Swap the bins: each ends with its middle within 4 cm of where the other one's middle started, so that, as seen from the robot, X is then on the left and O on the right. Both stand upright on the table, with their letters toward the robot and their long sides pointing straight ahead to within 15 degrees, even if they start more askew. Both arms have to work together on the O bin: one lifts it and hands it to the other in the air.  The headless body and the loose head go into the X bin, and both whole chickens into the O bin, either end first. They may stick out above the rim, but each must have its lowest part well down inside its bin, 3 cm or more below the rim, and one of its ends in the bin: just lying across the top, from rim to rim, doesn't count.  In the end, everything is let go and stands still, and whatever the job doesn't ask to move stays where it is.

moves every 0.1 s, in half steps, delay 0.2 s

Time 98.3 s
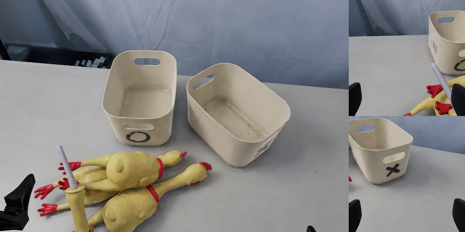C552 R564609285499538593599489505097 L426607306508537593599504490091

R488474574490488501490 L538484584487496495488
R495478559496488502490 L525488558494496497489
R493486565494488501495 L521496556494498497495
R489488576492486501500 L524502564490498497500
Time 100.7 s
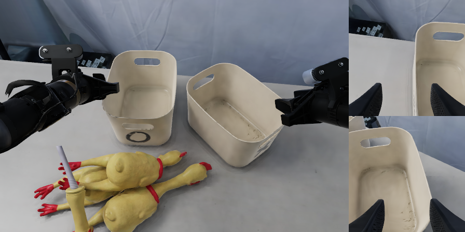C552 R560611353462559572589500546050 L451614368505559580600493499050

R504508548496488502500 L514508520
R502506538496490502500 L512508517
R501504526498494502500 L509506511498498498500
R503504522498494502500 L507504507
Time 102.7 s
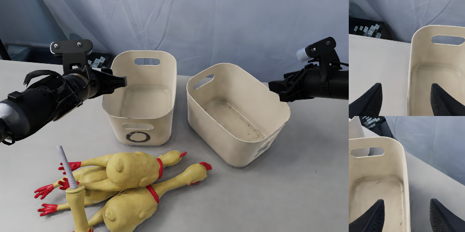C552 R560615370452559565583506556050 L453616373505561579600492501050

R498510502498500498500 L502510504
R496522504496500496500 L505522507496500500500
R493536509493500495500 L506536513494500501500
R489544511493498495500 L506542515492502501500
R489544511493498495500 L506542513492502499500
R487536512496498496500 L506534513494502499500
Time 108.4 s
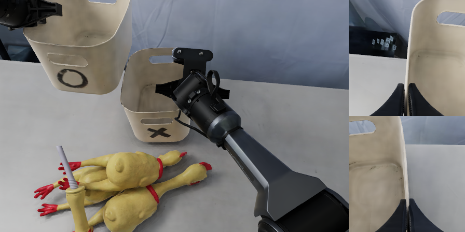C552 R508626372506570571600501490003 L428581382509569572600492494003

R482488498507506505497
R490488501506506503497
R492492501506506501497
R492494501506506501497
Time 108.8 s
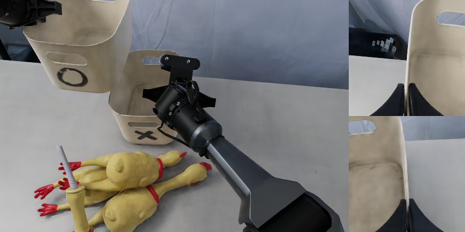C552 R502628371507568573599504487003 L428580382509568573600492494003

R492494501504506502497
R490496501504506502497
R490498501504506502497
R492500501504506500497
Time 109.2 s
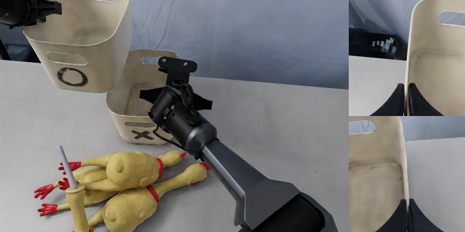C552 R500629371508567573599505484003 L428580382509568573600492494003

hold
R502496500
R504496500
R504498502
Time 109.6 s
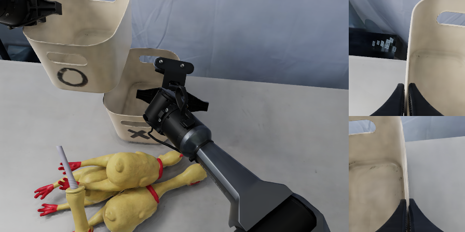C552 R498629371509566574598506483003 L428580382509568573600492494003

R506498501
R506498501
R504498502
hold
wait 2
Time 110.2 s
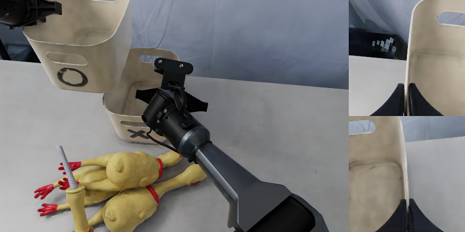C552 R498629371510566574598506482003 L428580382509568573600492494003

hold
R502500500500500500540
R502500500500500500540
R502500500498500500528
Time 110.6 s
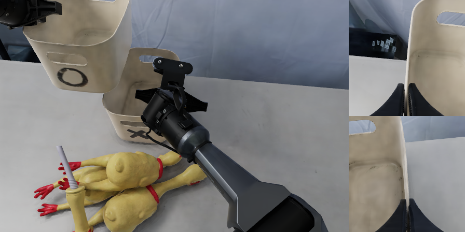C552 R498629371510566575598506482009 L428580382509568573600492494003

R500500498498500500508
hold
R502506498
R502506498
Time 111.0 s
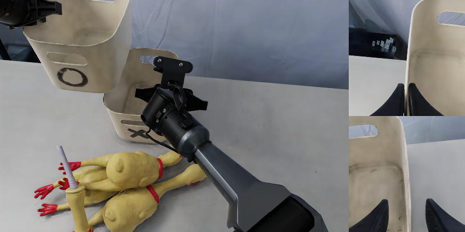C552 R498628371510565575598506482042 L428580382509568573600492494003

R502504498
R502504498
R502488496
R503472492
R509444487
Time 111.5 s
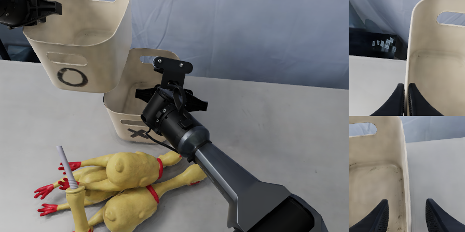C552 R498628371510566574598506482042 L428580382509568573600492494003

R512418482504500500500
R516402482
R522400483508500499500
R528404483508500499500
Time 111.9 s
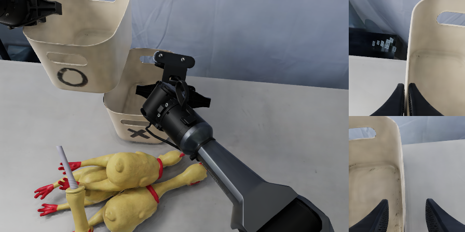C552 R500621369511567574598504481042 L428580382509568573600492494003

R534408484506500499500
R531434488
R535438490504502498506
R537430488506502497506
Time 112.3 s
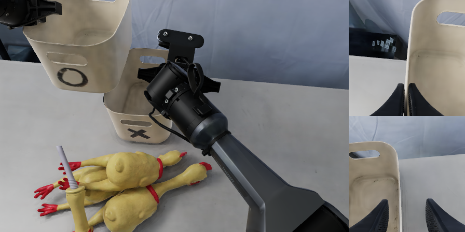C552 R503606366511564576598505482042 L428580382509568573600492494003

R539416485508502499500
R531428488508500499500
R533426486508500501500 L510500497
R536424484508500499500 L517502494498500500497
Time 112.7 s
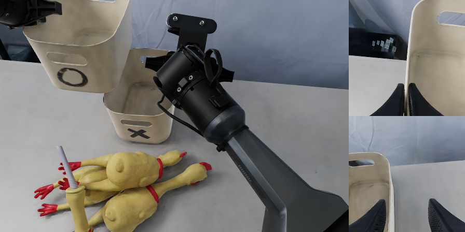C552 R508596364512562577598504482047 L428580382509568573600492494003

R542418481508500499500 L523500493496498500497
R535434486508500499500 L521496493
R534432484508500501500 L537498488
R538428481510498501500 L554502482496500500497
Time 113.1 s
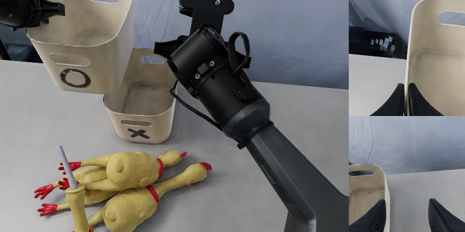C552 R513585362512559580598504482047 L430581382509568572600492495003

R544422477512498501500 L568504478494500501497
R536438482510498499500 L554498480
R529452487508498499500 L558496477
R523464489506498499500 L565496474
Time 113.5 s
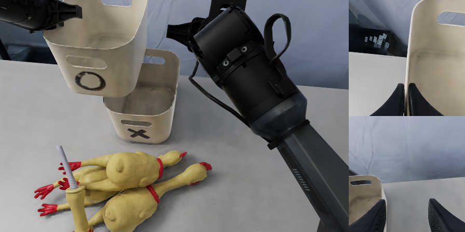C552 R519573359512555583598505483047 L439582380510570571599491494003

R523466487506498499500 L571496472
R517474492506498499500 L554496476
R510484497 L556496475
R504492500 L561496475
